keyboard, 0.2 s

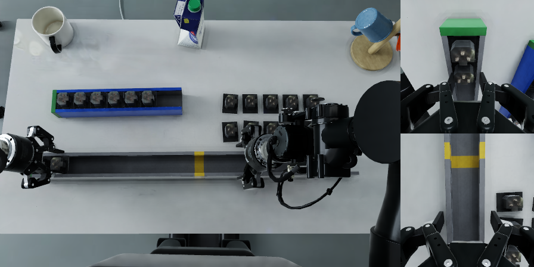R 108 844 126, -26 97 0, 0 0 100, 78. L -335 827 124, 31 95 1, 0 -1 100, 47. Camera 904, 1 97 23, 100 -1 0

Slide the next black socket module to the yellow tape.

L> a1 r1 x1
